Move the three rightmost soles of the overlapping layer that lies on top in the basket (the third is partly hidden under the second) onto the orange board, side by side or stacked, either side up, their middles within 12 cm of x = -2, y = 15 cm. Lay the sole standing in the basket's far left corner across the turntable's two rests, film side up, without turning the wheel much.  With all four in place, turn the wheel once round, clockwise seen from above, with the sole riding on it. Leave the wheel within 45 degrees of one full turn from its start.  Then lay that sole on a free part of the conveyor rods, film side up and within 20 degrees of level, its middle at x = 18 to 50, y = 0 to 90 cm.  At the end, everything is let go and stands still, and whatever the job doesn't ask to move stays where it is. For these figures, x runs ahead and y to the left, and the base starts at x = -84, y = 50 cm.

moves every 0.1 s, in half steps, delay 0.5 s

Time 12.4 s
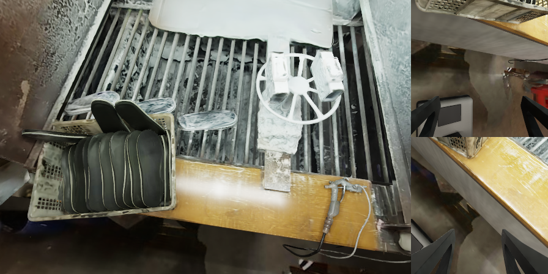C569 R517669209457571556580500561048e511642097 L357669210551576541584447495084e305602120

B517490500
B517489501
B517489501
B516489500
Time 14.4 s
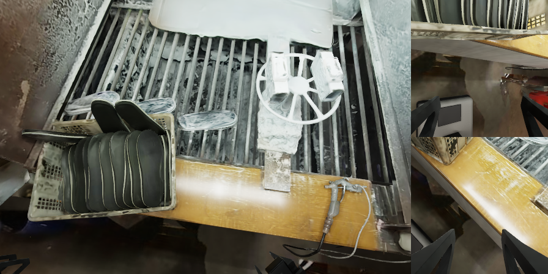C569 R531669230457571556579500561048e526642118 L371669231551576541584447495084e319602140

B516490500
B516490500
B516490500
B516490500
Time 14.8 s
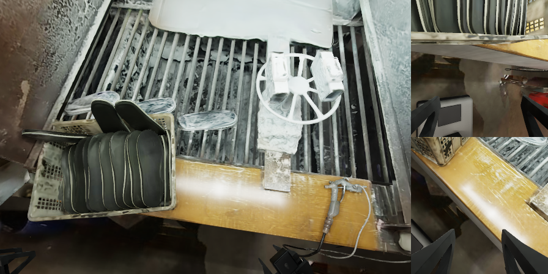C569 R533669233457571556579500561048e528642122 L374669235551576541584447495084e321602144

B517489501
B517489501
B517489500
B517490500
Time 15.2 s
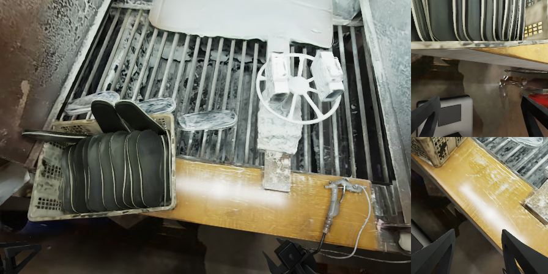C569 R536669238457571556579500561048e531642126 L377669239551576541584447495084e324602148

B516490500
B516490500
B516490501
B516490501
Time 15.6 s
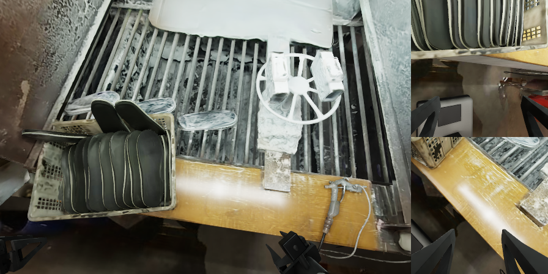C569 R539669242457571556579500561048e534642130 L379669243551576541584447495084e327602152

B517490500
B517489500
B517489500
B517489501
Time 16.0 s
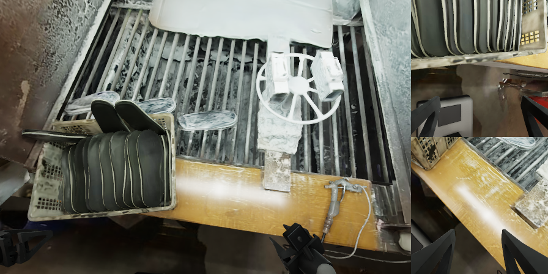C569 R542669246457571556579500561048e536642134 L382669247551576541584447495084e330602156

B516490501
B516490500
B516490500
B516490500
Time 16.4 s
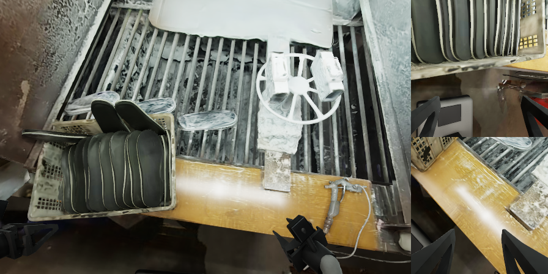C569 R545669250457571556579500561048e539642138 L385669251551576541584447495084e333602160

B517489500
B517489501
B517489501
B517490500
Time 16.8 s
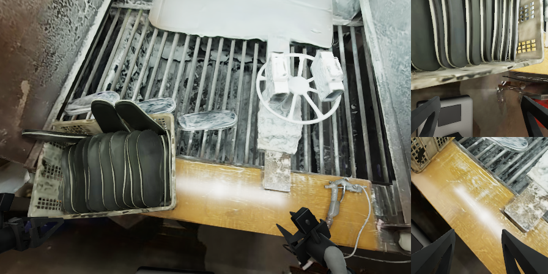C569 R547669254457571556579500561048e542642143 L388669255550576541584447495084e336602164

B516490500
B516490501
B516490501
B516489500
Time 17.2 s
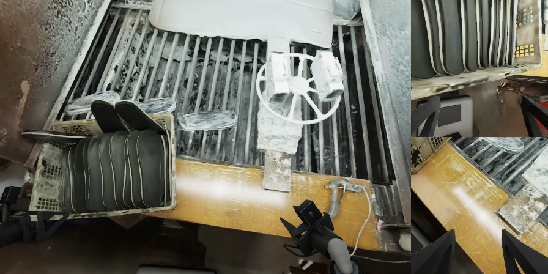C569 R550669258457571556579500561048e545642147 L390669259550576541584447495084e338602168

B516489500
B517489501
B517490500
B517490500
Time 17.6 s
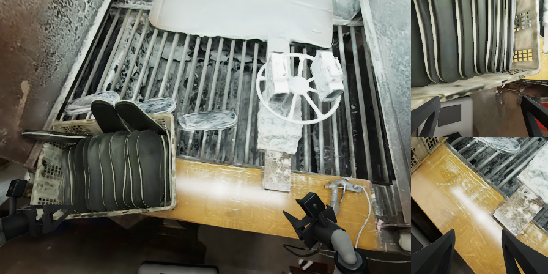C569 R553669262457571556579500561048e548642151 L393669263550576541584447495084e341602172

B517490501
B516490501
B516489500
B516489500
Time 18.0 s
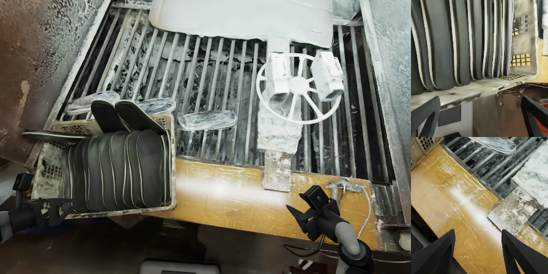C569 R556669266457571556579500561048e551642155 L396669267550576541584447495084e344602176

B516489500
B517490500
B517490501
B517490500
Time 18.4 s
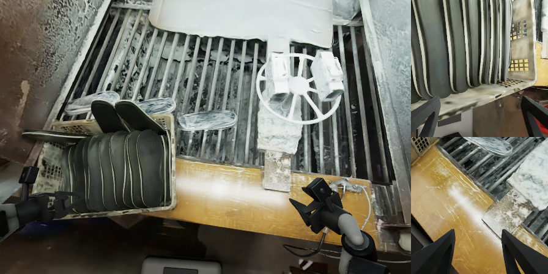C569 R558669271457571556579500561048e553642159 L399669271550576542584447495084e347602180

B517490500
B516490501
B516490501
B516489500
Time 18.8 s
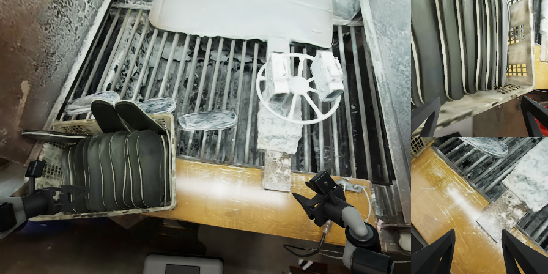C569 R561669275457571556579500561048e556642163 L402669275550576542584447495084e350602184

B516489500
B517489500
B517490500
B517490501
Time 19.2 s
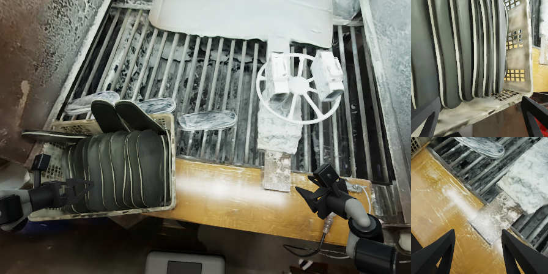C569 R564669279457571556579500561048e559642167 L404669279550576542584447495084e352602189

B517490501
B516489500
B516489500
B516489500
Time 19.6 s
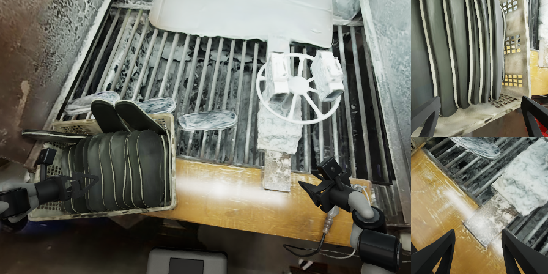C569 R567669283457571556579500561048e562642171 L407669283550576542584447495084e355602192

B512492501
B508495501
hold
hold
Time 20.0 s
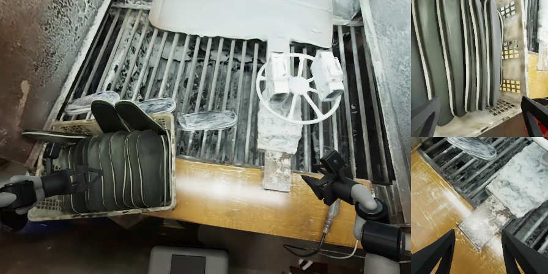C569 R569669287457571555579500561048e565642176 L410669287550576542584447495084e358602197

hold
hold
L517528511
L533556520
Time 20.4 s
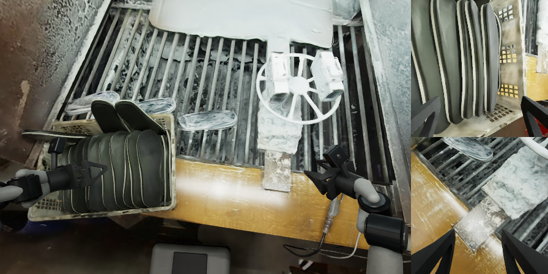C569 R572669290457571555579500561048e567642179 L412669291550576542584447495084e360602200

L539570520
L535564512
L527552510e516526527
L527548508e518516525
L516524507
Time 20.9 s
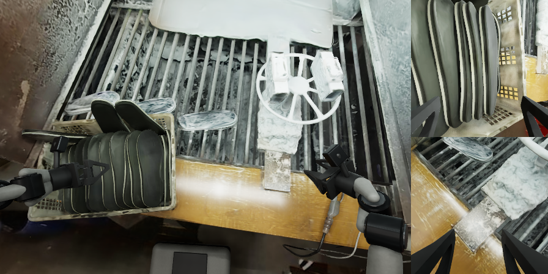C569 R571669291457571555579500561048e567642179 L415673293551575543584446494084e361605202

L509498509
L498498504
hold
hold
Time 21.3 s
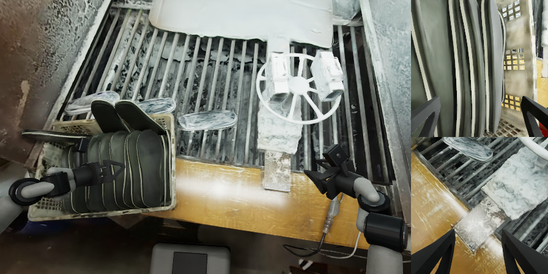C569 R571669291457571555579500561048e567642179 L420684295550576541584446495084e363613207

hold
hold
hold
hold
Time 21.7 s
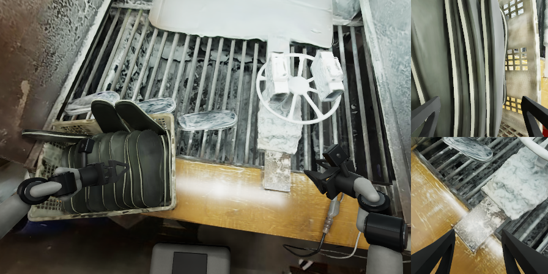C569 R571669291457571555579500561048e567642179 L422685296551576541584446495084e364614209

hold
L512518503
L525540508
L530542506
L526532502
L522524503e515500519
L522524505e517494521
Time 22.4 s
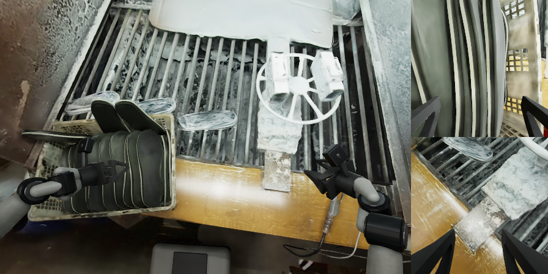C569 R571669291457571555579500561048e567642179 L422686296550576542584447495084e365615209

L529516508
L533514512
L536518506
L540518499e521502521
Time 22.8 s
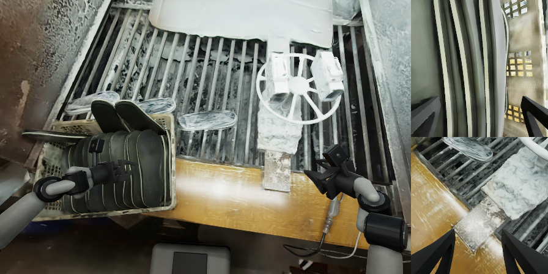C569 R571669291457571555579500561048e567642179 L427693298551575542584446495084e367621212

L540518495e521496521
L536508502
L522502503500502496460
L518498497500502496460
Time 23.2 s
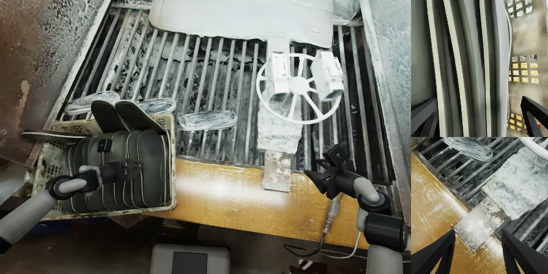C569 R571669291457571555579500561048e567642179 L432697301550575543584447495084e370622216

L514496495500502498460
L512496495500502498460
L512496495500502498460
L512496495500502498460
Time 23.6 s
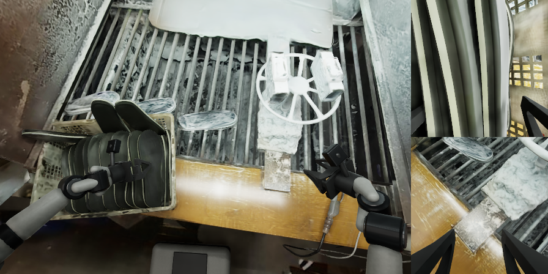C569 R571669291457571555579500562048e567642179 L436701301549576543585447496077e373623219

L512496495
L512496495
L510496495
L510496495
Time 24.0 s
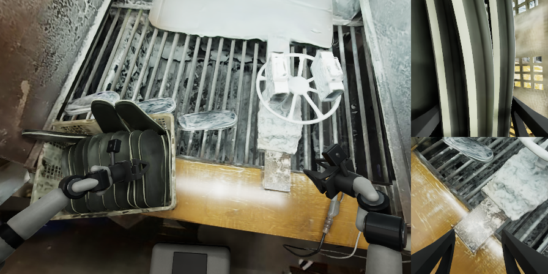C569 R571669291457571555579500562048e567642179 L436701301549576543585447496061e374623219

L508496498
L508496498
L508496498
L506496498
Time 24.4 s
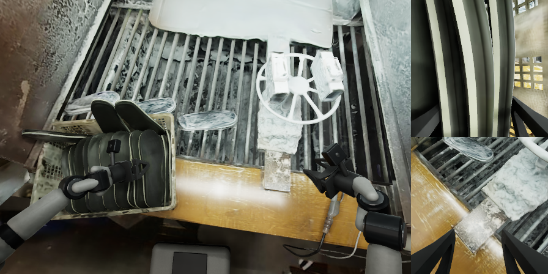C569 R571669291457571555579500562048e567642180 L436701301549575543585447496061e374623219

L496472506
L485448515
L489416515497500488490
L489396521499494480460e485438491
L513380517500494468460e487440489
L531376512500496464460
L558390499498500460460
L576404492498502460490
L593436489498496466490
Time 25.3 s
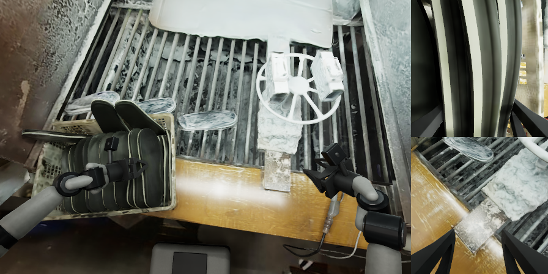C569 R571669291457571555579500562048e567642180 L437693300555574539581441497056e373619218

L606456492502490470490
L615484481501488476490
L615502475497486480490
L609512480499476486490
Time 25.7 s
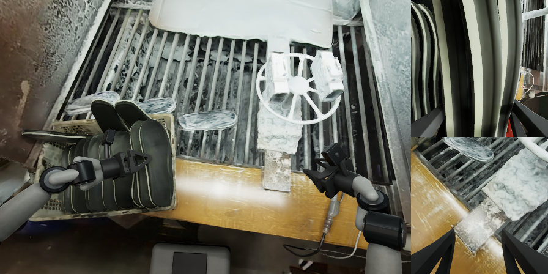C569 R571669291457571555579500562048e567642180 L449673298573558536563422500056e371614217

L609516476501470488490
L602528468501464490490e565596516
L594540466502458492490e583598513
L580548465500454494490
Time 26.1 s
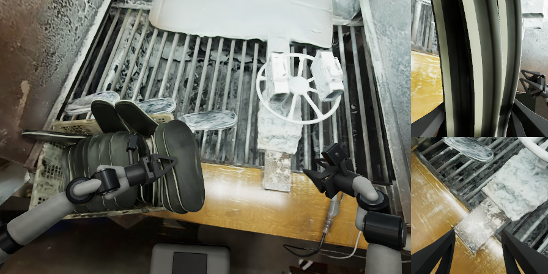C569 R571669291457571555579500562048e567642180 L476668293581541542544410504056e376623220

L572548468502454496490
L565550474502452498490
L565550476504452498490e641544508
L558558473504458498490
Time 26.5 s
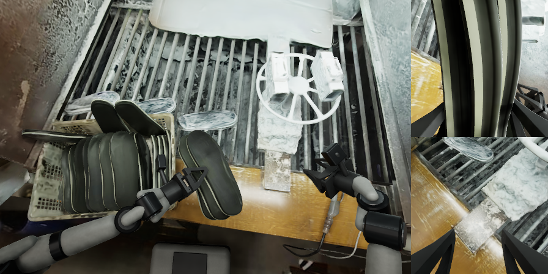C569 R571669291457571555579500562048e567642180 L494674287572536559536408512056e386637224

L550568471504464496490
L523582479502474498490
L503590482502484502490
L485592489502490504490e519538453
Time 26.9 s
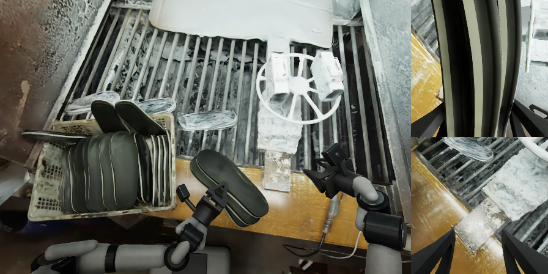C569 R571669291457571555579500562048e567642180 L508687279548536580529408525056e408652225

L480590495502490502490
L486562501502494502490
L494540502
L501512510
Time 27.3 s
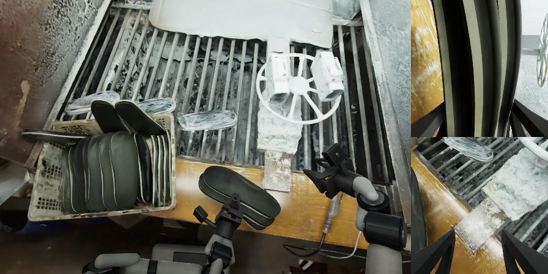C569 R571669291457571555579500562048e567642180 L517703272531536588522407530056e428664218

L497502514
L495500510
L493500510
L493500510
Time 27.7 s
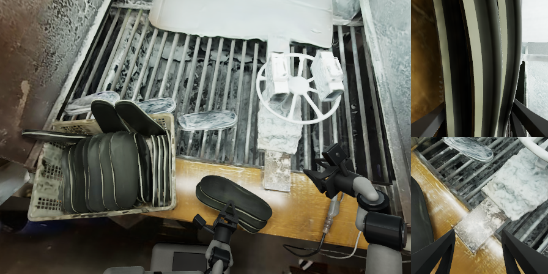C569 R571669291457571555579500562048e567642180 L514720269526537589522408532056e431670209

L493500510
L493500510
L494498506
L498496504
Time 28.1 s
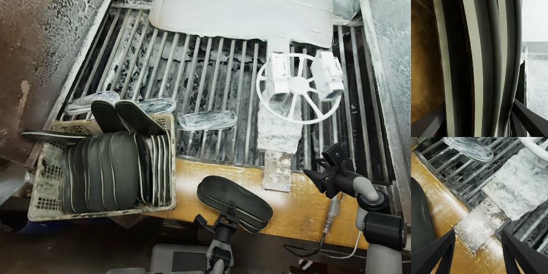C569 R571669291457571555579500562048e567642180 L515721269526536589521407531056e432671208

L498496504
L498496504
L498496502
L500504502500500500506
L500512502
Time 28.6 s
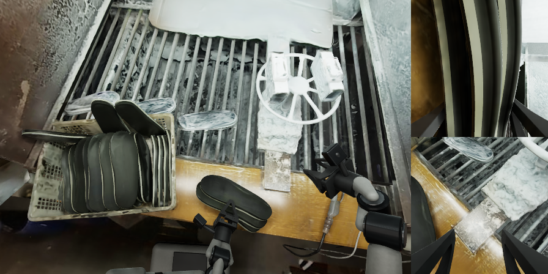C569 R571669291457571555579500562048e567642180 L514721270526536590522407531056e432671208

L498514498498500500515
L500510492498500500515
L499512490498500500514
L495520488496500500506
L495522484
L491522481494500502500
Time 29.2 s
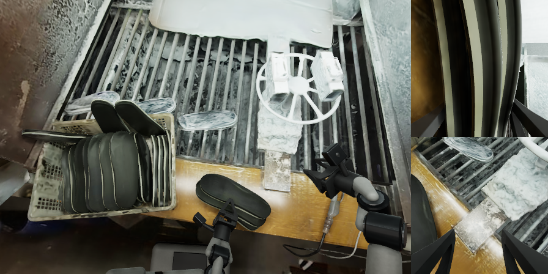C569 R571669291457571555579500562048e567642180 L514722271526535590522407529058e432671208

R452492509504492500500 L486508461494500502500
R405486518506486502500 L479494443494500502500
R377486521506482502500 L480502429490506503500
R385482523506482502500 L478520431486510507500e461506486
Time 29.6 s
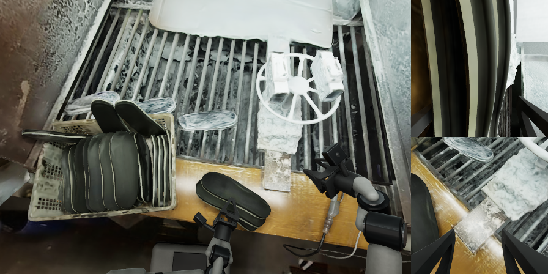C569 R571669291457571555579500562048e567642180 L514721271526532591521406528074e432672208

R387476525508482502500 L471560414479524511500
R387474525510484499500 L471590390471538514500
R387476523510484499500 L465618382465546518500
R387478523508484500500 L461618392465544518500
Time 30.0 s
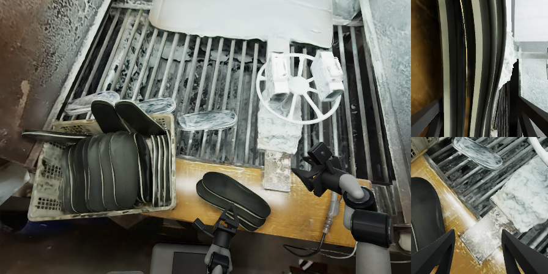C569 R556668293452570553573499568048e566643181 L514718263529532590520406527074e428672206

R389480525508484500500 L454610399467540518500
R387478525510484501500 L448608397469540518500
R387478523510484501500 L416600411473528516500
R385482521510484501500 L387592429477514515500
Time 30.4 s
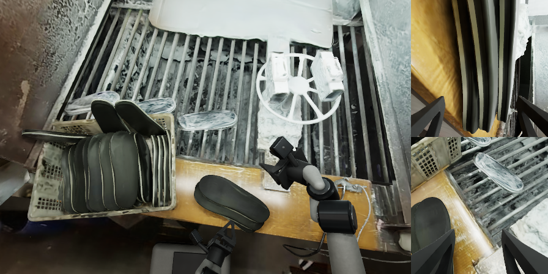C569 R535666297445567549565497576048e564644186 L512726248545542579530410531074e419672205

R385484523510484499500 L364580444481502515500e418486463
R385486523510484499500 L363564450483496511500e415484455
R387488523508484502500 L359558457483492509500
R385490521508484502500 L355558455483492511500
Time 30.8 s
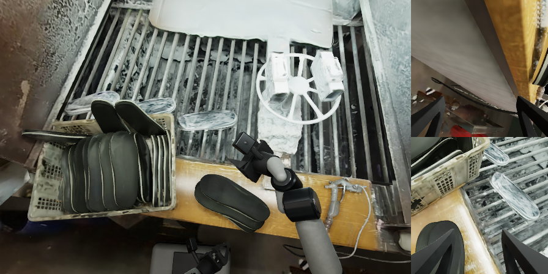C569 R512665301439565545555494583048e560645195 L507744230561558554546418535074e408670205

R385494521510484501500 L355556459485490511500
R383494519510482501500 L359554459485490511500e437476450
R385498519508484502500 L359554455483490511500e441478448
R381498517510484501500 L356556443483492511500
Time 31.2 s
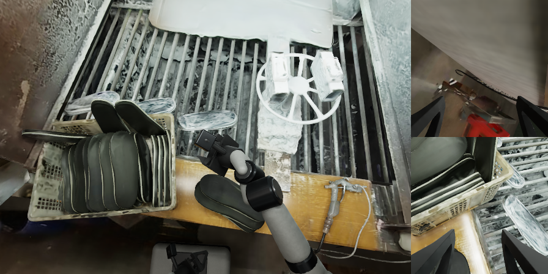C569 R488664304433563540544490589048e553646205 L485756222560565547551424541074e395667200

R379498517510482503500 L358554441483492509500
R379500515508482503500 L355556451483490511500
R395498515506486502500 L351552459485490513500e468482464
R404496510506486502500 L355550457485490511500e472488462
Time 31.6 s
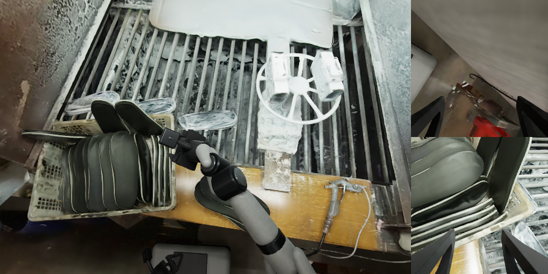C569 R464665307429561534533486594048e542647215 L460765219555570546551429548074e383662194

R432494508506490502500 L356552437483492511500
R454496505504494500500 L357552431481492511500
R478498501 L409532456487494509500
R494498500 L457512481494496506500e493498486
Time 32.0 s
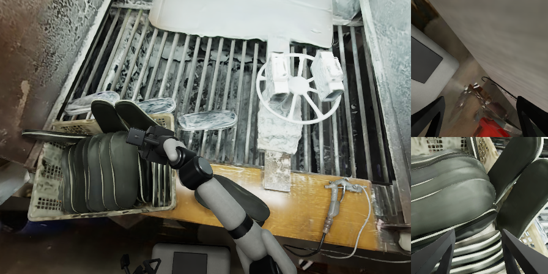C569 R441668310424559528522482596048e529648223 L436774213551575543551434555074e375658189

L489502487e495500486
L493502476494498502500
L484504469492498502500
L484504473492500504500
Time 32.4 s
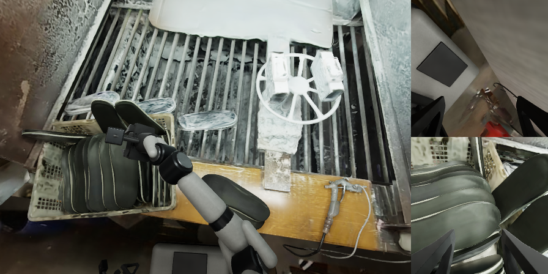C569 R429667311422557525516479596048e520647228 L411782206545580539551440562074e372657185

L487504481494500502500
L491502487
L496500494
L494500498
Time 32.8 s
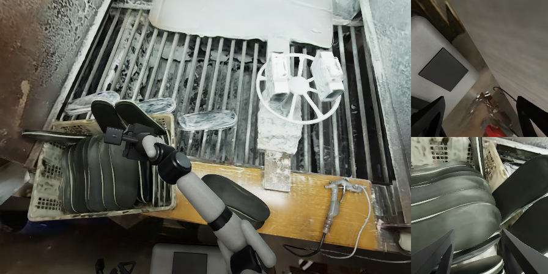C569 R429667311422557525516479596048e520646228 L410783208545579542550439562074e372657184

hold
hold
hold
B504503503
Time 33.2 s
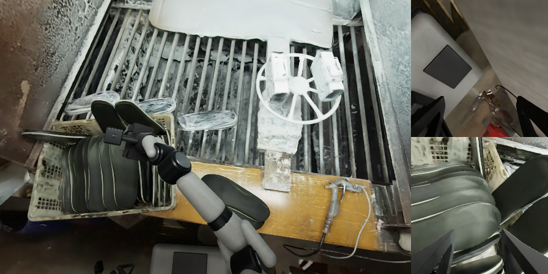C569 R428667311422558525516479596048e520646228 L409783206544580540551441563074e372657183

B508507507
B511510510
B513513511
B514514511
B514514511
B514513511
B514513512
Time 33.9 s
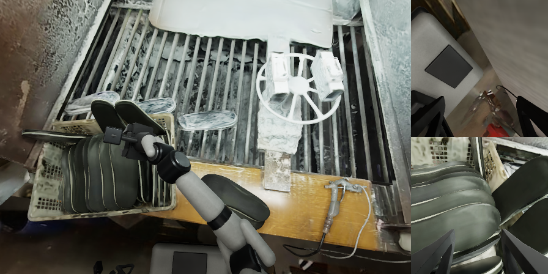C569 R427667312422558525515479597048e519646229 L408783206544581539551442563074e371657184

B514513512
B514514512
B514514512
B514514511
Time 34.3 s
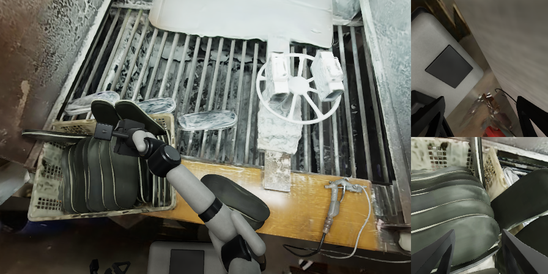C569 R421667315422558523513479597048e514646234 L403783208543581540549442565074e367657185

B514514511
B514513511
B514513512
B514513512
